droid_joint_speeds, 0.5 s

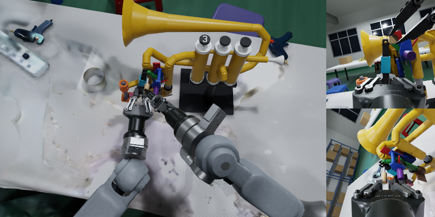R joints -31 73 -29 119 107 2 56, 459 180 330, 62 69 -38, 8 -54 -84, 13. L joints 86 -70 -13 -117 -2 10 -33, 524 223 249, 99 14 2, 14 -97 -21, 15. Camera 95 58 1046, 41 9 -91, 21 -98 0

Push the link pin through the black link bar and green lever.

[0.00, 0.00, 0.00, 0.00, 0.00, 0.00, 0.00, 1.00, -0.01, -0.01, 0.02, 0.00, 0.01, 0.01, 0.00, 1.00]
